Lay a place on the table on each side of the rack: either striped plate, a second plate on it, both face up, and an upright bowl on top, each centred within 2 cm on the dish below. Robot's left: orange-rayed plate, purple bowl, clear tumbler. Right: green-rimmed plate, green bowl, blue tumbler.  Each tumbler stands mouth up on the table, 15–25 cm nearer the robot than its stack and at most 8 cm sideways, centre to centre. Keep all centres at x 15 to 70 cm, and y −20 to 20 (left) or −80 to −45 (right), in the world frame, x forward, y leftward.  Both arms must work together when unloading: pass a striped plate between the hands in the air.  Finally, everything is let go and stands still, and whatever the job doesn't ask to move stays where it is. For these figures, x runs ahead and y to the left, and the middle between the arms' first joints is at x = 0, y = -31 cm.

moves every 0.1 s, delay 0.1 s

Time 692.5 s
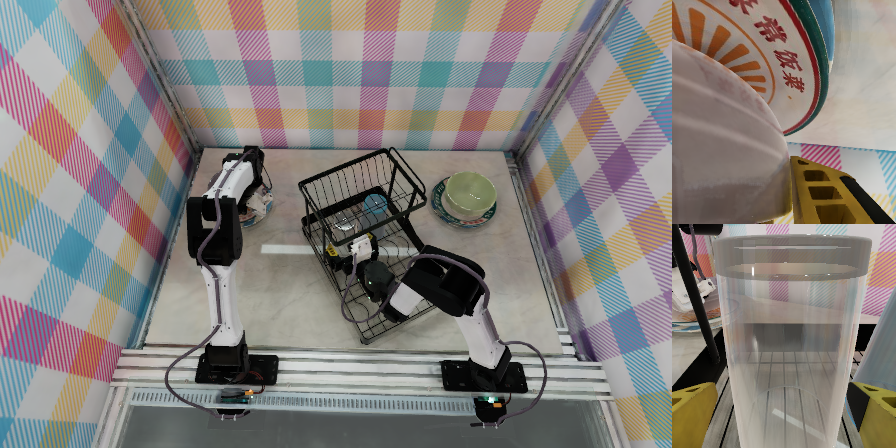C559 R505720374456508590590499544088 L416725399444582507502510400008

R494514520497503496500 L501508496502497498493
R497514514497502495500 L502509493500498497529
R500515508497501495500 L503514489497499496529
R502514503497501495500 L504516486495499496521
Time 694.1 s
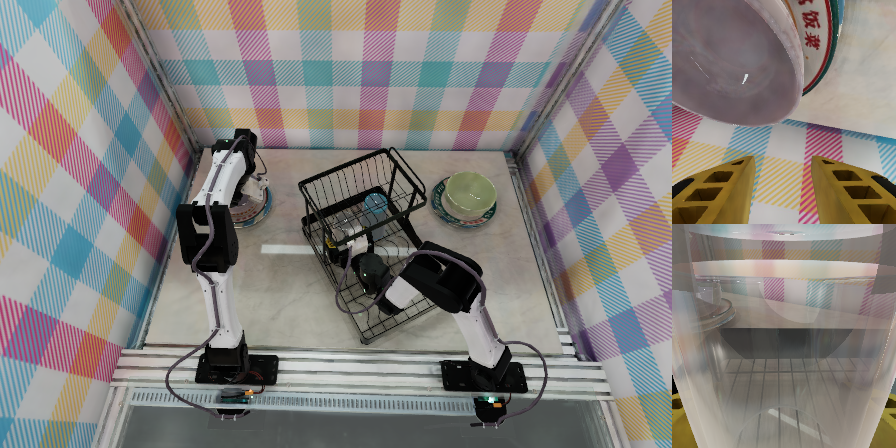C559 R506721375458512590590497543077 L418706397450586514506520402036

R515487461496495502490 L539493473509497474500
R515486461496494503490 L547496470509496472500
R516485461496494503490 L553499469508496470500
R516484462496495503490 L555502468507495469514
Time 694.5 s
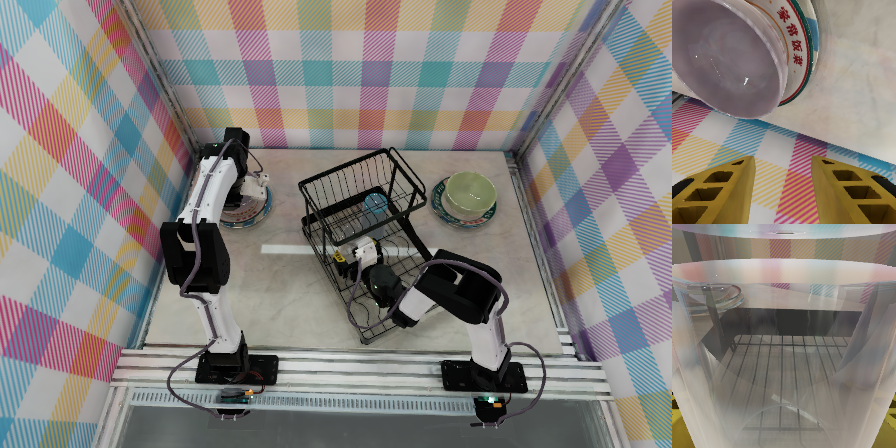C559 R511721364454518587588497547077 L425698390466591525516532406036

R516483462496495503490 L558503468506495468514
R516483469496503504490 L558502468506495467508
R518483477496510505490 L557501469505495467500
R524480476495519506490 L557500470505495467500
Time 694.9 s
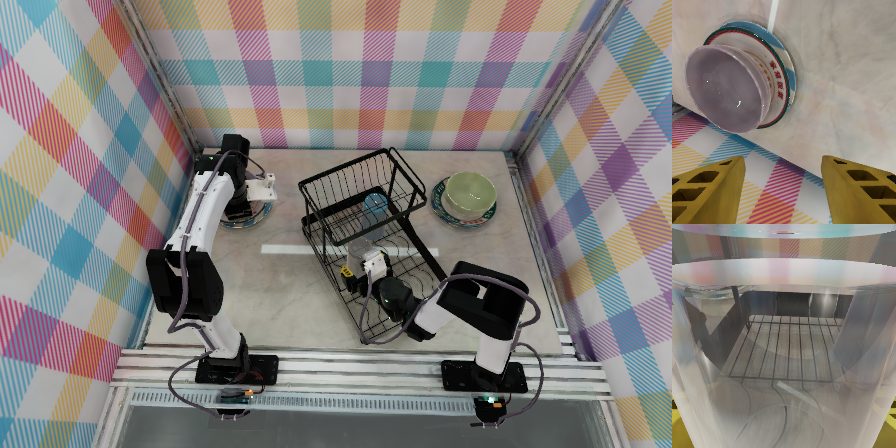C559 R514720353452524584587498550077 L438693381487593534529537412050

R534477472494525506490 L556499471505496466500
R541469468495527511490 L556498472505497466500
R547466468495528515490 L555496473506498466500
R544464472493524523490 L555494475506499466500
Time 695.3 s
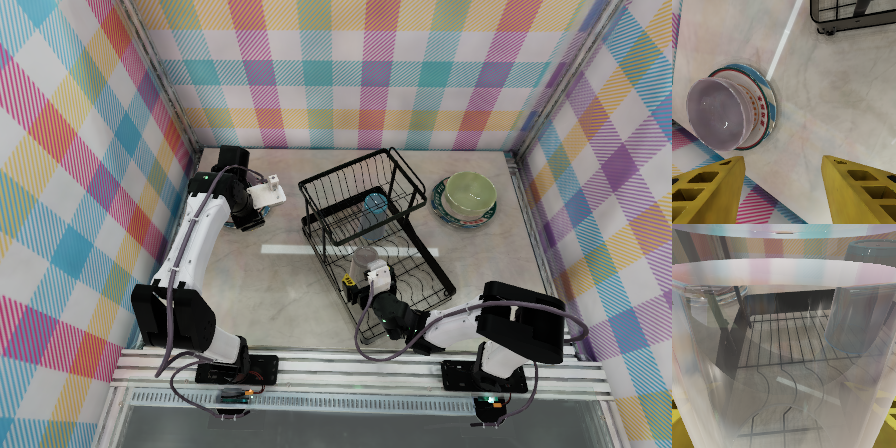C559 R518711342464525590593509535077 L449687372508590544543537417050

R538462476490520529490 L555492475506500466500
R524460482487512535490 L554491476505501466500
R510459485484505539490 L554490476505502466500
R503455492483502541490 L553490475504504466500
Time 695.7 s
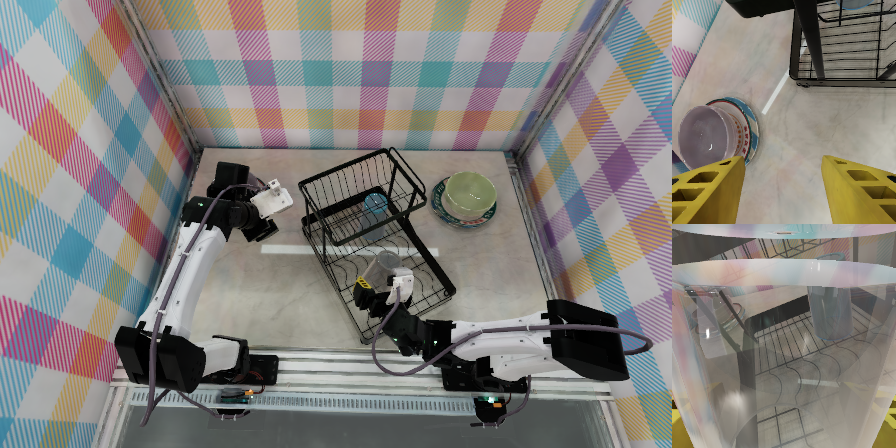C559 R524699334466524591589540522077 L461681364528580553554533423050

R501453495482499542490 L553489475504505467500
R503449500482498542490 L552487475504507467500
R505445504482498542490 L552486476504508467500
R501444507481497542490 L550485476503509467500
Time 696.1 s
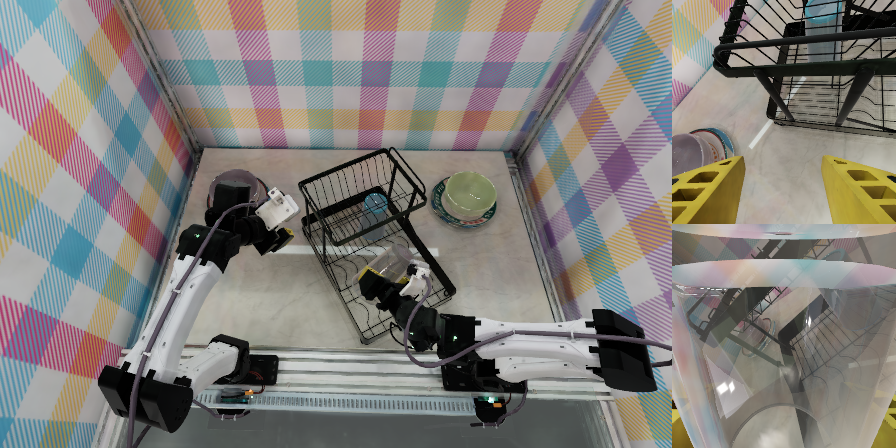C559 R524686334457523587566574513077 L472675356548565559561524424050

R496444507481495542490 L550483476503510468500
R490447509481493542490 L548482477502511468500
R486448510482492542490 L547480477502512469500
R487443515483493544490 L545479478502513469500
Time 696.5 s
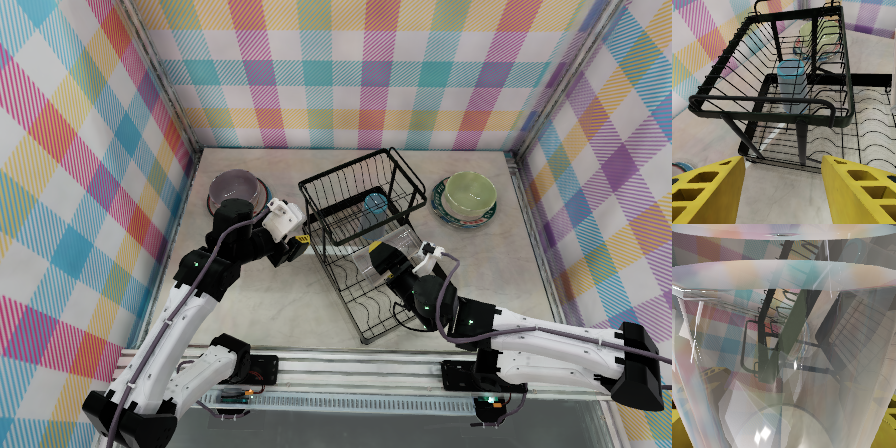C559 R523675339450520584538593500077 L482669349564548559562513422050

R488439520484494546490 L544477477502513470500
R491451513490495536490 L541476476502513470500
R493461503496495526490 L538474476502513470500
R495468495500495518490 L527482484501510478500
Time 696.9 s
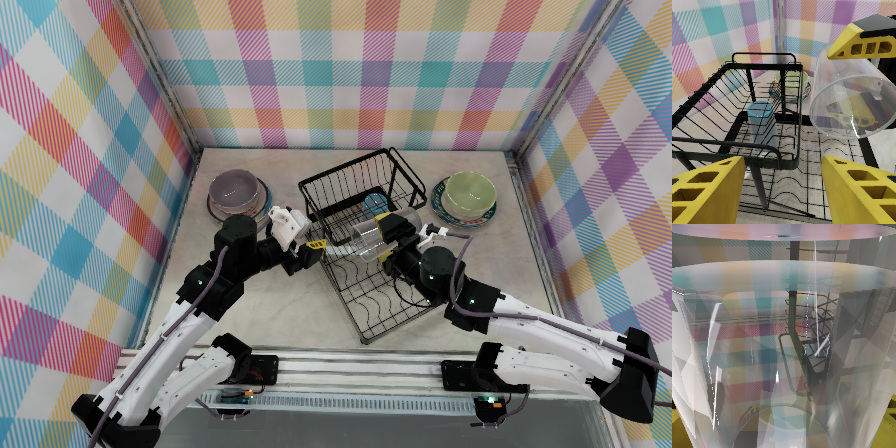C559 R521666347444516581505599484077 L493660340581524554556498417050

R496469494503496514490 L518490492500508486500
R498469495504498512490 L511499497499506492500
R499469496505499511490 L510506497499506496500
R500469497505499511490 L509510496498506498500
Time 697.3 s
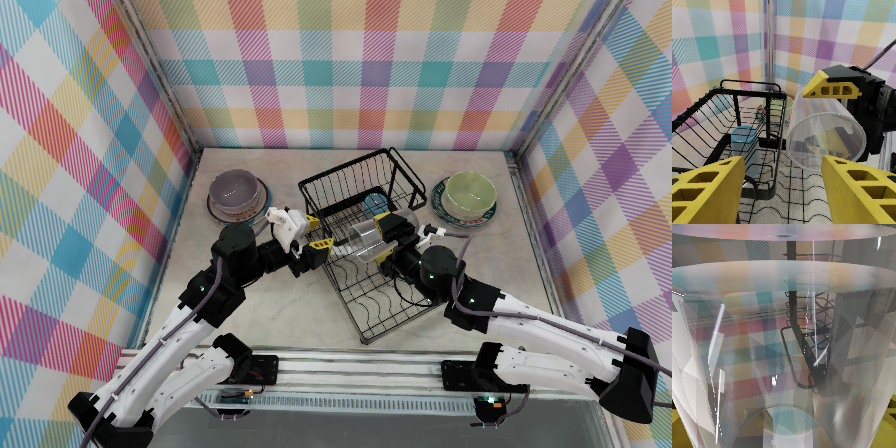C559 R520666346442516580503598482077 L495655339584514553554493416050

R500469497505499511490 L509512496498506499500
R500469497505499511490 L509512496498506499500
R500469497506499511490 L509512496498506499500
R500469497506499510490 L509512496498506499500
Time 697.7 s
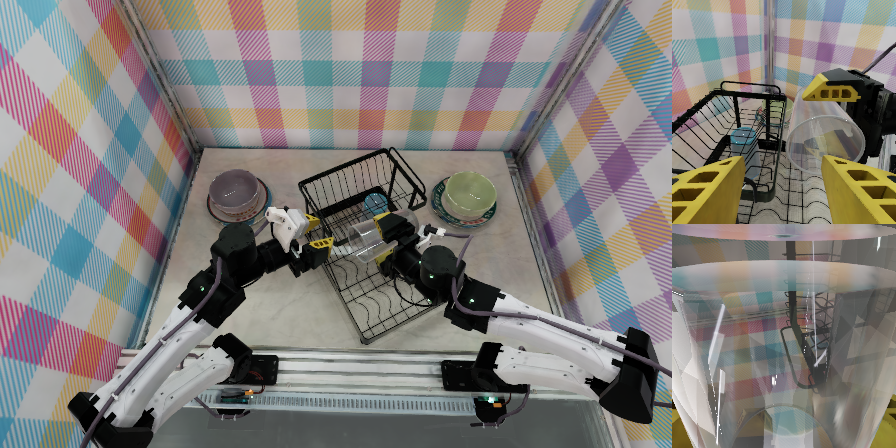C559 R520666346442516580502598482077 L495655339584514553554493416050

R500469497506499510490 L509512496499506499500
R500469497506499510490 L509512496499506499500
R500470497506499510490 L509512496499506499500
R500469497506499510490 L509513496499506499500
R500470497506499510490 L509513496498506499500
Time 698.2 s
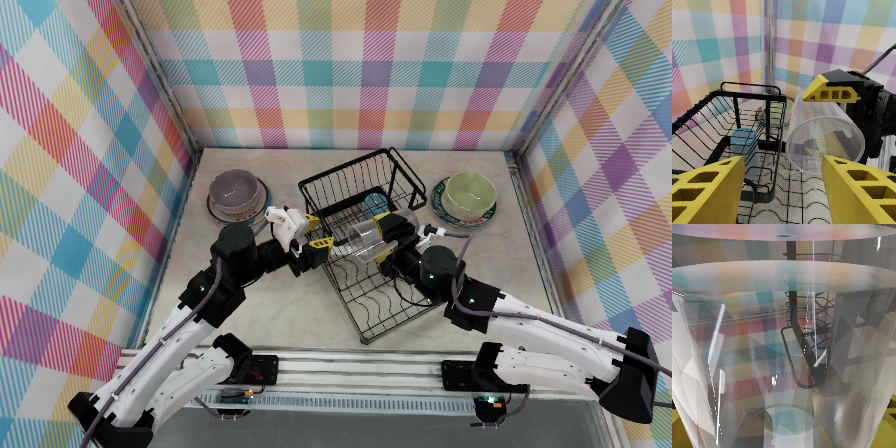C559 R520666346442516580502598482077 L495655339584514553554493416050

R500469497506499510490 L509513496498506500500
R500469497506499510490 L509513495498506500500
R500469497506499510490 L509513496498506500500
R500469497506499510490 L509513496499506500500
R500469497506499510490 L509513496498506500500
R501471497505499510490 L509513496498506500500
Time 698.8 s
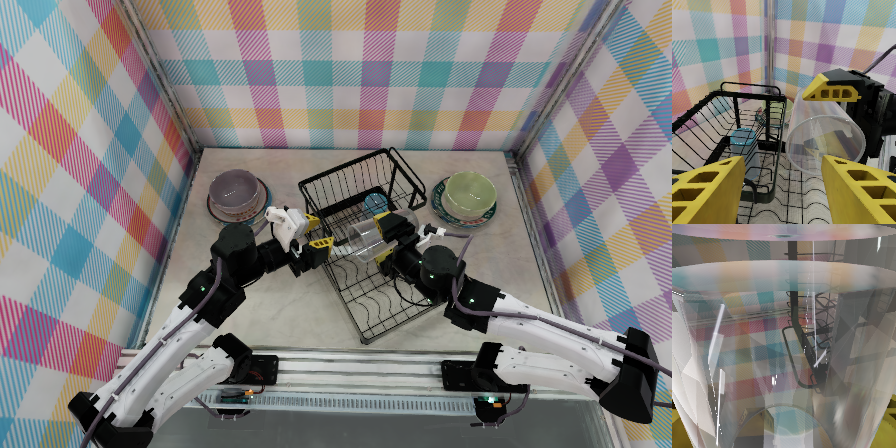C559 R520665346442514580501599483077 L495655339584514553554492416050

R501476497504499508490 L509513496498506500500
R502483497503499506490 L509513495499506500500
R502488497502500504490 L509513496498506500500
R502489497502500504490 L508511496499506500500
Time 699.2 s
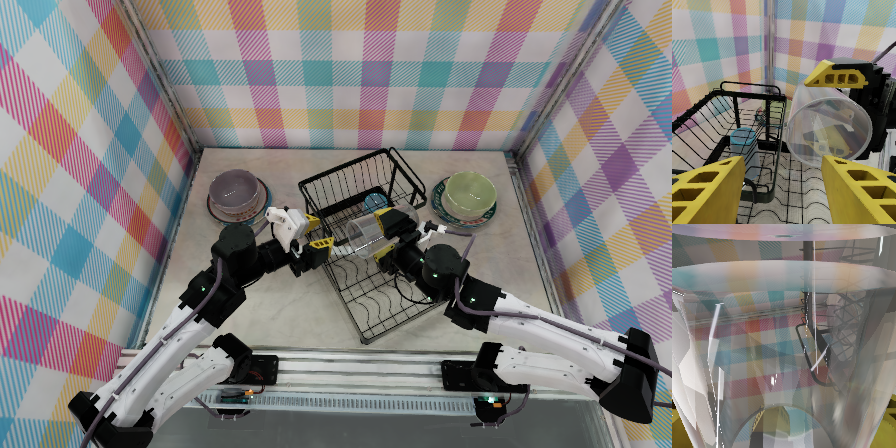C559 R520661347441510580497599485077 L496656339584514553554492416050

R503490497502500504490 L508509496499506499500
R503490497502500503490 L508509496499506499500
R503491497501500503490 L508509496499506499500
R503491497501500503490 L508509495499506500500
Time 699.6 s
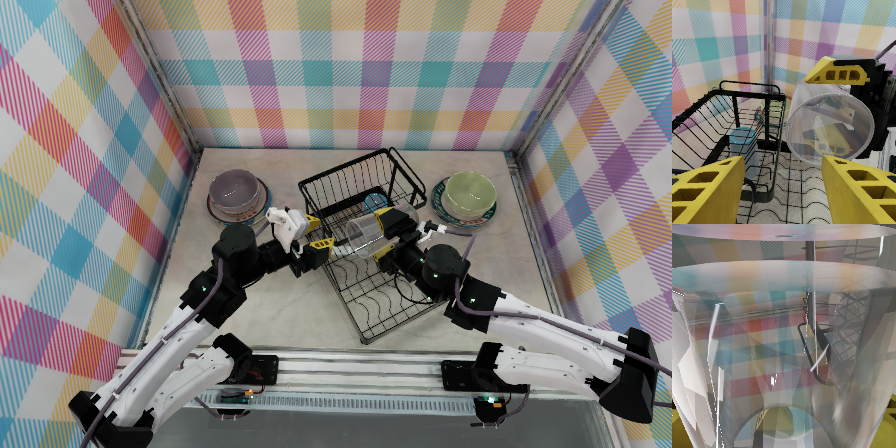C559 R520661347441509580496599486077 L496656339584514553554492416050

R503491497501500503490 L508509495499506500500
R503491497501500503490 L508510495498506500500
R503491497501500503490 L508510495498506500500
R503491497501500503490 L508510496498506500500
R503492498 L508510496499506500500
R502494499 L508510495498506500500
R501497500 L508510495498506500500
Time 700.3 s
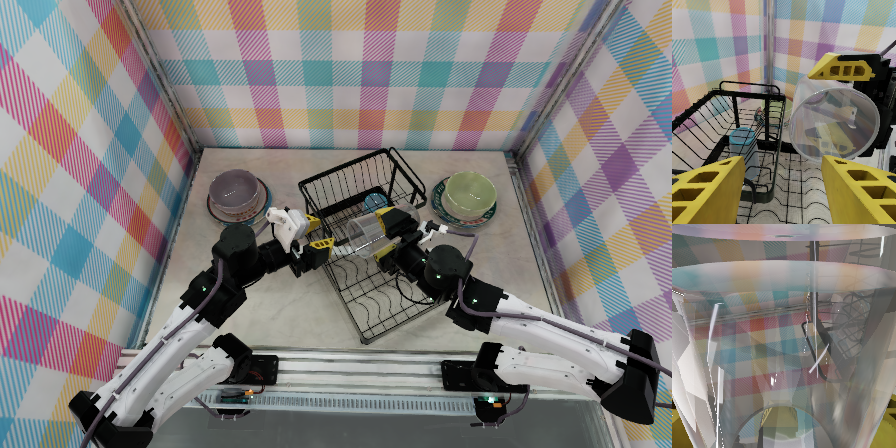C559 R520659346440508580494599486077 L496656339584513553554492416050

L508510496499506500500
L508509496499506500500
L517512500498508501500
L526515504498510502500
L531510505500511501500
L532506506501511500500
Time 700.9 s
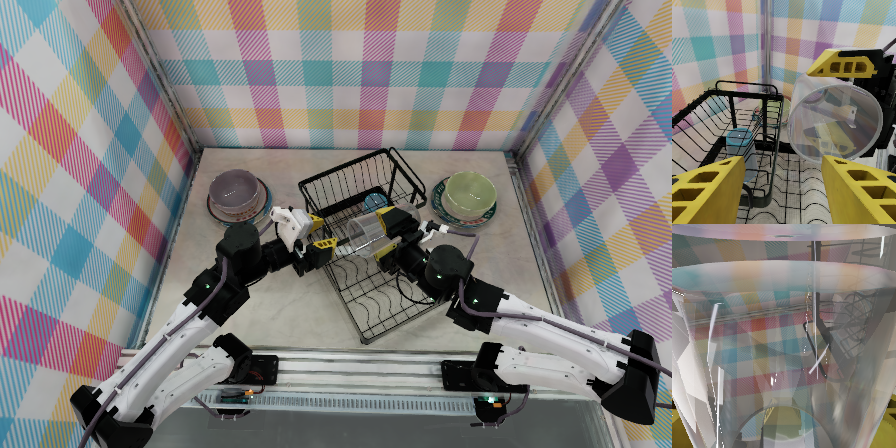C559 R520659346440507580494599486077 L500659341585517550552491415050

L529495505504510497500
L527484503506510495500
L528481504506509494500
L528485504505509495500
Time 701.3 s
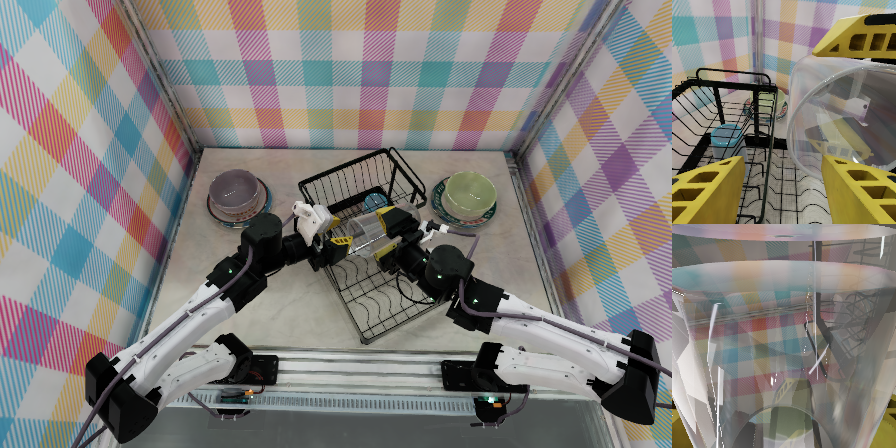C559 R520659346440507580494599487077 L507661345587519546548490413050

L527490503504509496486
L524492503503508496486
L518491501504507496460
L513490498504507496464
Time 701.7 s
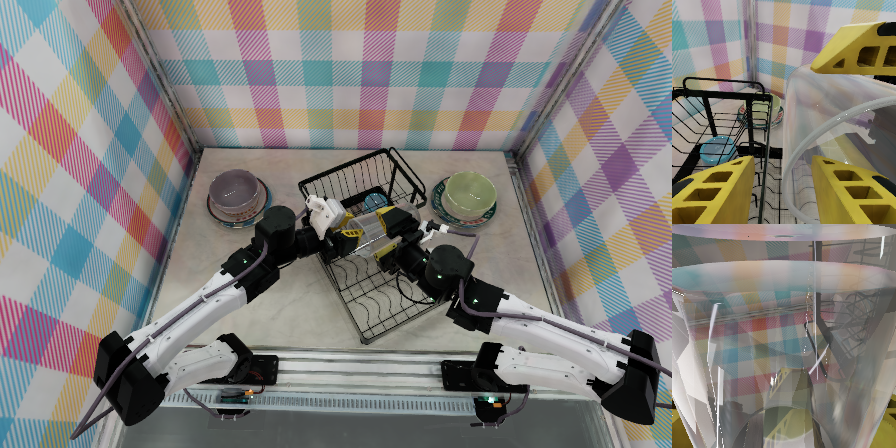C559 R520659346441507580494599487077 L514661346589517541544490411019

L508491498503505496482
R499502499 L507493498506505499490
R499502499 L507494497507506500491
R499502499 L507494497509506500491
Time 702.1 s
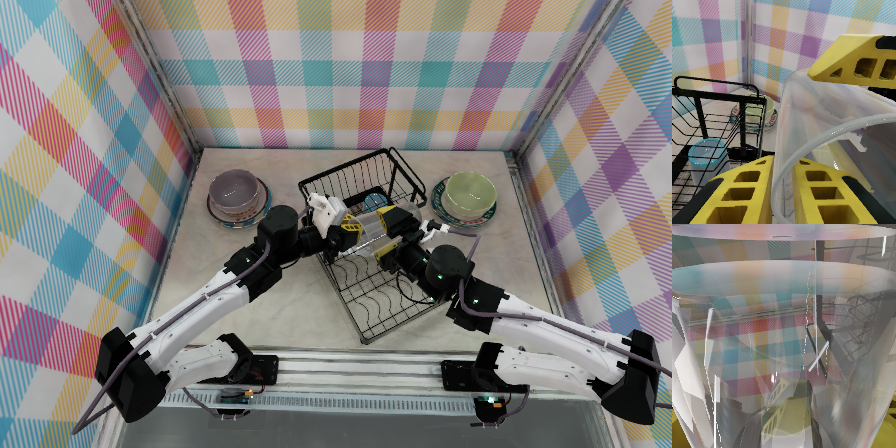C559 R520658346441506581494599488077 L514661346589517542544484412010

R499502499 L502492499509503501491
R499502499 L498491500510500502491
R499502499 L498491500510500502491
R499502499 L499491499510501502491
R499502499 L498491499510501502492
R499502499 L499491499510501502492
R500502499 L499491499510501502492
R500502499 L499492499510501502492
R500502499 L499491499510501502492
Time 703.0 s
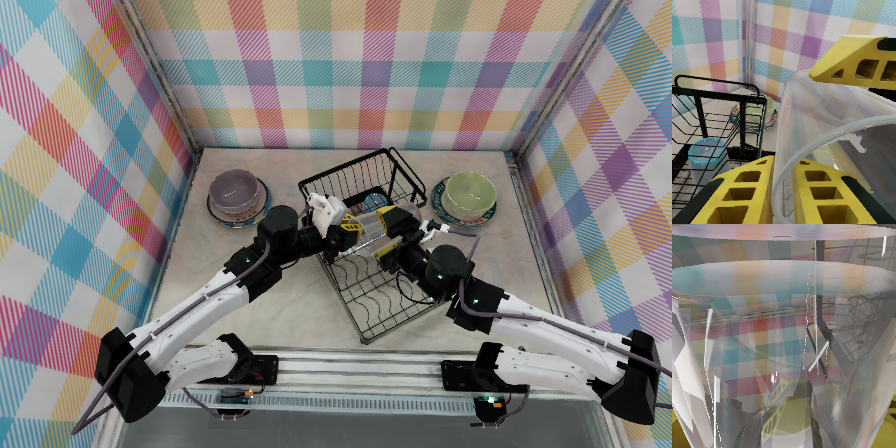C559 R520658346441506580494599488077 L514661346589517542545483412009

R500502499 L499491499510501502492
R500502499 L499491499510501502492
R500502499 L499491500510501502492
R500502499 L499491500510501502492
L499492500510502502492
L499492499510502502492
L499491499510502502492
L499492499510502502492
L499492499510502502492
L500492499510502502492
L500491499510502502492
L500491500510502502492
L499491500510502502492
L500491500511502501492
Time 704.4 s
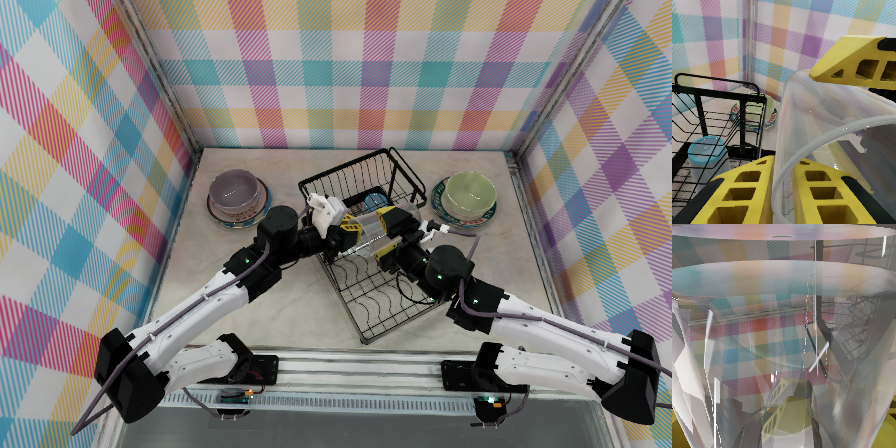C559 R520658346441507580494599487077 L514661346589517542545483412009

L500491500511502501492
L500491500511502501492
L500491500511502501492
L499491500511502501492
R500504501500500498517 L499487500512502500492
R500508501499500497517 L500483500513502499492
R499506501500500497512 L500485499511502499500
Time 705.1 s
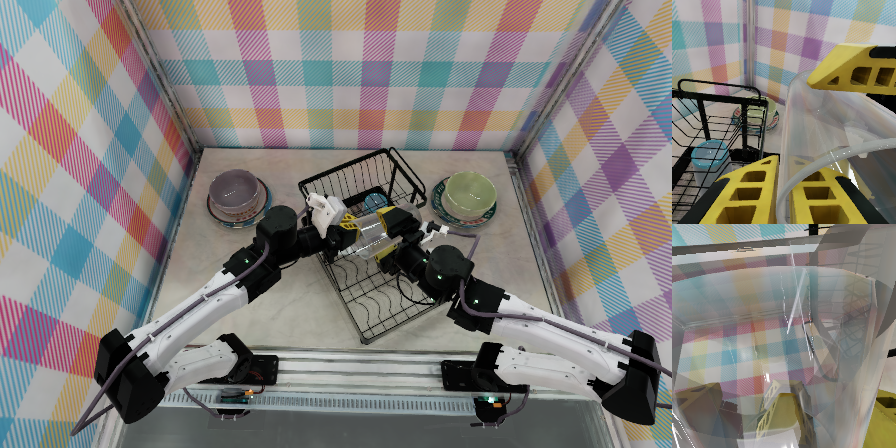C559 R520658345440507579491598484092 L513659346589515544546489412005

R499510503502501494500 L502486498506502497500
R508521496501503489500 L502486498504502496500
R518529488501504485500 L502486498503502496496
R523529482501504485500 L502486498503502495496
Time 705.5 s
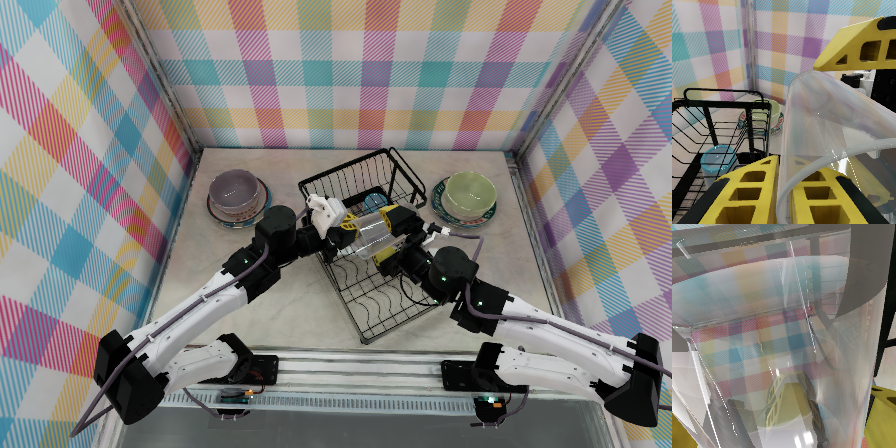C559 R521658341437507577489598482093 L513659346589515544545493411005

R525528485502506485500 L502486498502502495496
R524526489502507485500 L495484493502503495496
R523526490503508484500 L488481489501504496496
R518526494508504480500 L483479485501504496496
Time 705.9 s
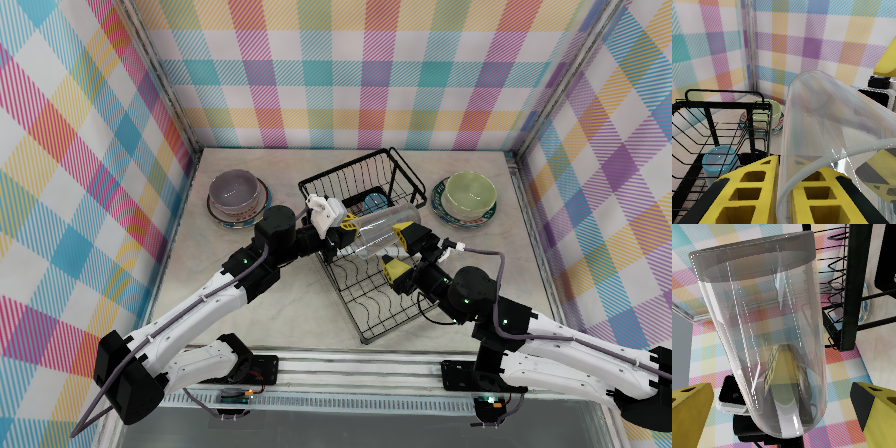C559 R527658333436507576489598482093 L512658347588514545546494411005

R512526498513500476500 L483481480500506497496
R509526501520496470500 L483483478496505499496
R506524499526493466500 L481485477493503501496
R504521501530492463460 L469482473489499502496
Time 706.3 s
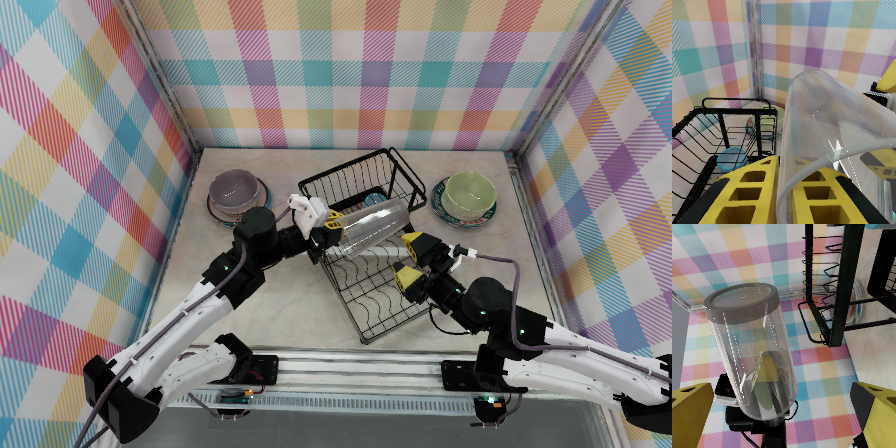C559 R532659329433506574500600492093 L504652343588512547547495412005

R501518503533491462460 L458480469486495503496
R496513509534492461477 L444480472484486505496
R493511512534492460500 L437483475482480506496
R491507512534492461500 L435495489479474509496
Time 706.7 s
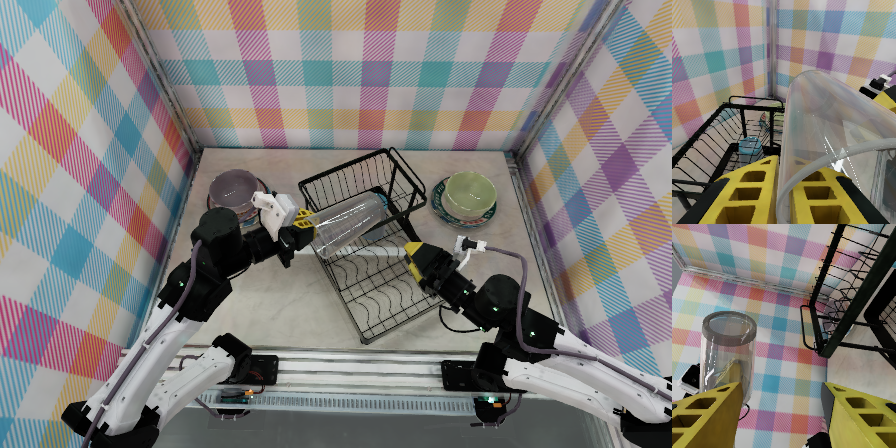C559 R535658330430503571521597516052 L489640337581515556557494418005

R491501512535492462500 L434507502476469512496
R493497510536491464500 L438521512473469513496
R495496509537491465500 L443533519469470513496
R496498510537491465500 L448550525464474513496
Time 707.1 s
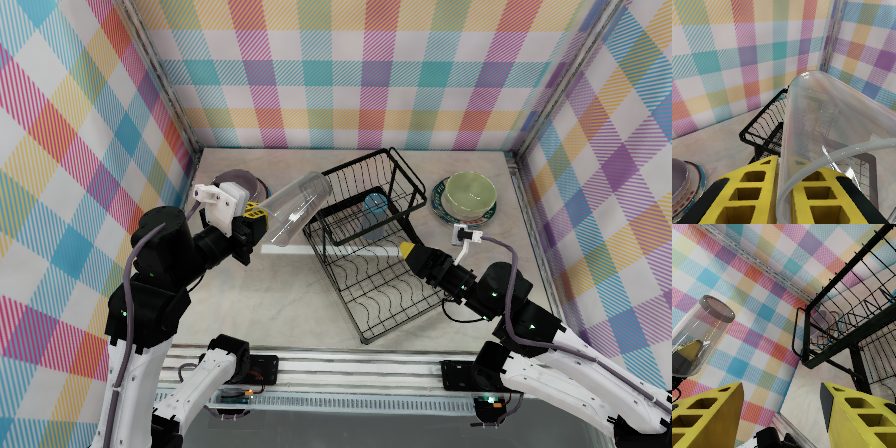C559 R535656332425505566545577545051 L464633340551532580585494448005

R495499511537491465500 L451557525462477511496
R495499513536491465500 L454564524460481509496
R495499515536491465500 L455566521459483506496
R496498515537490466500 L455568519459484504496
